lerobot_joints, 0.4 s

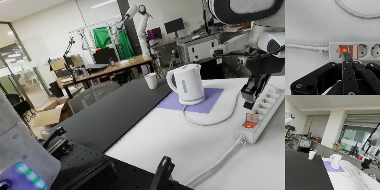R joints -26 44 -19 -104 39 132 36, 466 -381 120, 7 27 -96, 96 -29 -1, 0. Camera 5 -420 382, 69 64 -35, 57 -77 -28
{"j1.pos": -25.9, "j2.pos": 44.4, "j3.pos": -18.8, "j4.pos": -103.7, "j5.pos": 39.0, "j6.pos": 131.6, "j7.pos": 35.9, "grip.pos": 0}

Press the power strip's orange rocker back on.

{"j1.pos": -27.8, "j2.pos": 51.0, "j3.pos": -16.4, "j4.pos": -99.1, "j5.pos": 41.5, "j6.pos": 133.3, "j7.pos": 33.8, "grip.pos": 0}
